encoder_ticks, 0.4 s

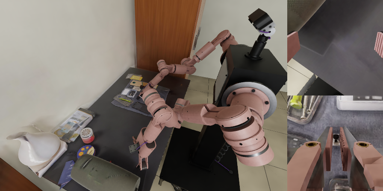R joints -45 106 71 -64 -11 76 37, 553 -65 28, 58 4 -81, 7 -100 0, 9. L joints -137 -121 59 -137 57 135 9, 335 451 130, 30 3 -95, 62 -77 17, 81. Camera 178 738 759, 30 -72 -63, -92 -38 0
1537,3250,2852,1325,1925,2914,2472,9,490,671,2720,487,2696,3583,2154,81

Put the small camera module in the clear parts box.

1634,3216,2930,1413,1983,2899,2379,6,490,671,2720,487,2696,3583,2154,81
